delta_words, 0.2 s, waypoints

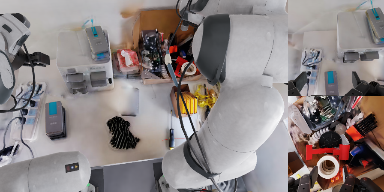R 273 750 670, -13 99 4, 35 0 94, 53. L -321 557 401, -4 89 45, 99 -1 11, 89. Camera 934, 6 88 48, 100 -7 0

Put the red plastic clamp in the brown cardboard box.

R right 1 down 1 away 3 tipaway 0 close 1 L open 1
